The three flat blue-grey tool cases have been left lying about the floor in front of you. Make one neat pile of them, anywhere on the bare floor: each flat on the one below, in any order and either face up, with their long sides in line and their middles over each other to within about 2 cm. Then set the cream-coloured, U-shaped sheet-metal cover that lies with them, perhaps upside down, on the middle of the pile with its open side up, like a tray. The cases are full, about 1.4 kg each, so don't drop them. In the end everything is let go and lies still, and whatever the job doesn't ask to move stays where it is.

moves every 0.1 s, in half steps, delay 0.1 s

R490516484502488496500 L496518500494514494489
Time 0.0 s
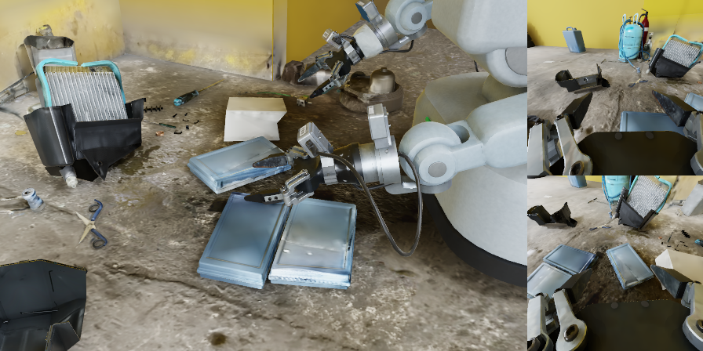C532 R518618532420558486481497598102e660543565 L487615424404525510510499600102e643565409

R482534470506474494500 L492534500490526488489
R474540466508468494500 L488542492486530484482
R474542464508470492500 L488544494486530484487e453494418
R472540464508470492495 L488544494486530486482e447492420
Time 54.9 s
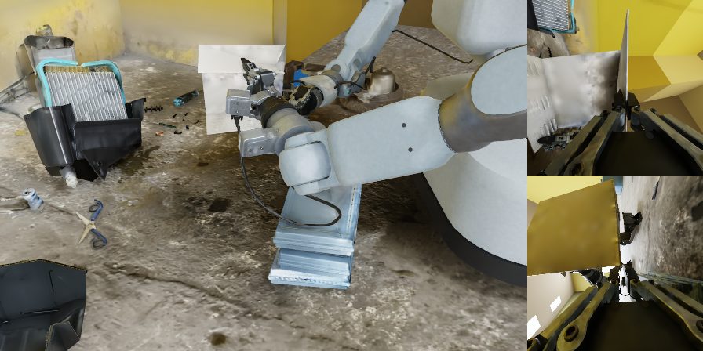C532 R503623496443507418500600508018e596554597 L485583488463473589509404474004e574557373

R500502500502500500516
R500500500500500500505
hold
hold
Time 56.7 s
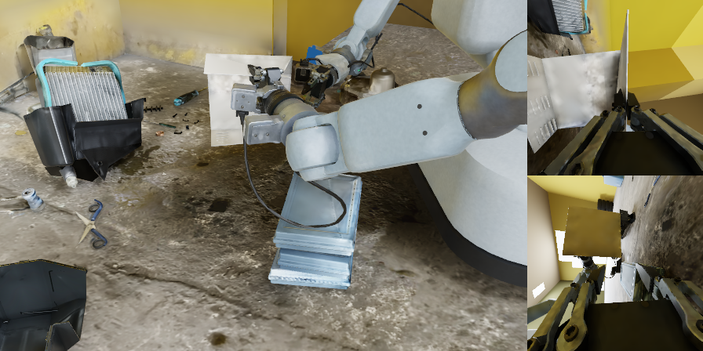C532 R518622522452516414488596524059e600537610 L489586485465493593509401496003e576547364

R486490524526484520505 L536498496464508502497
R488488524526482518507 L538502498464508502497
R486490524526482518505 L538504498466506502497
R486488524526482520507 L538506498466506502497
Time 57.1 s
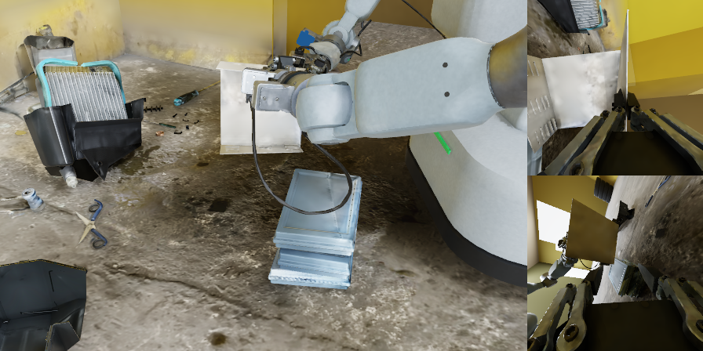C532 R516621527460527412472588540066e597530613 L495588483469518593511403522003e578537355

R486490524526484520505 L538508498464506502497
R488490524528484520507 L540510500464508502497
R488490522526482520505 L542514500466508502497
R488486522526482520507 L540518500466506502497
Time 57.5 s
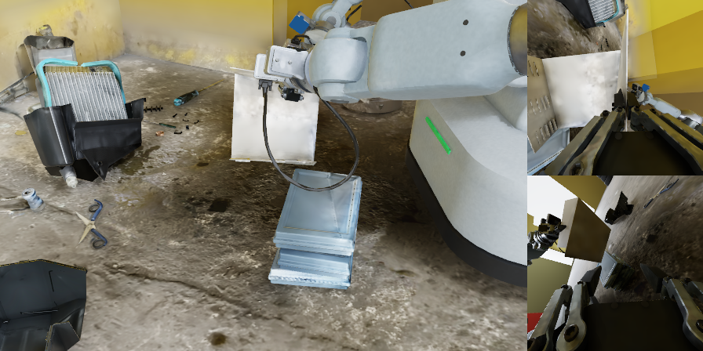C532 R515621532467540414456574551073e595522616 L502591482473542586514413547003e579530351

R486488524526484520505 L540522498464506502497
R488488522526482518508 L542522498464508502497
R488490520526482518506 L542524498466506500497
R486488522526482520507 L542528498466506500497
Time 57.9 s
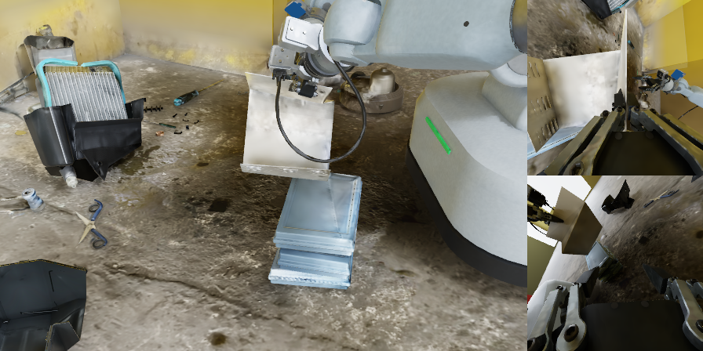C532 R513620537472552419440556557080e593516619 L509597480475564573518429568003e577528351

R488488522526482520505 L544528500466508500497
R488488522526484520507 L544532498464508502497
R488488520526484518505 L542534496464506502497
R490488520526482518507 L546540496464506500497
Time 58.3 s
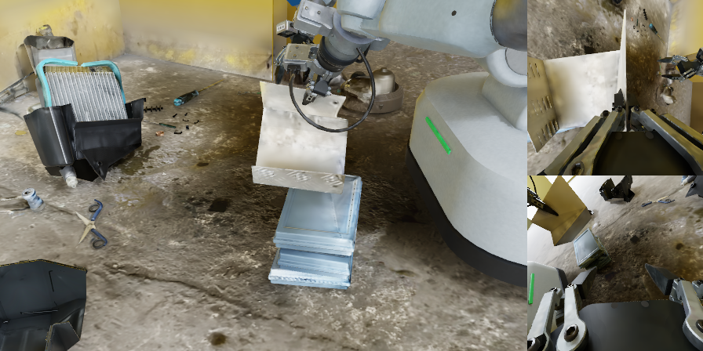C532 R512619542474564428427536558088e593509620 L516604477476580554522450584003e572532354

R488488520526482520505 L544542494464506500497
R490490522526482518507 L544550494464508500497
R490490520526482518505 L540556492464508500497
R490488518524484518507 L532568498468506500497
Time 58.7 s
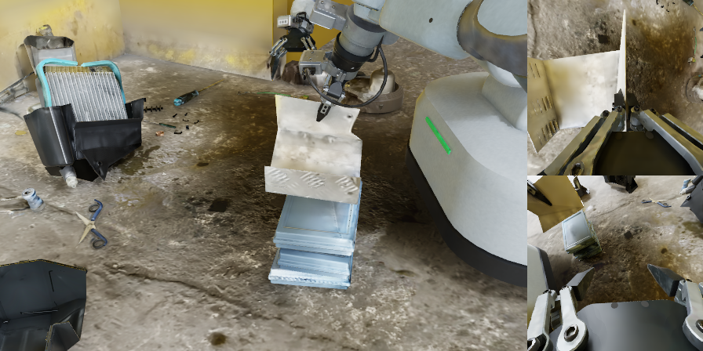C532 R510618548474574438416515553095e593503621 L524612476477592533526473593003e565540363

R492488514520486516505 L520578500470504500497
R494492512516488512500 L518574498474502498497
R496494504508494506500 L514574496482502496497
R496496500 L506576492488500498497e484512526
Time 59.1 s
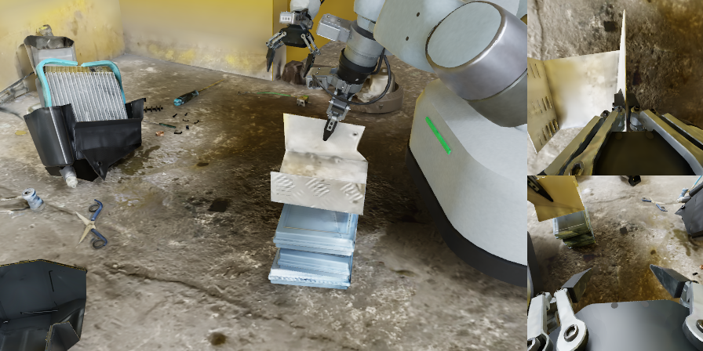C532 R509617551472579446411500546100e593499621 L527624477476596517529490595003e559549374

L506564490492500498497e486502514
L506546490494500498497
L500524490496500500537
L502516490496500498537
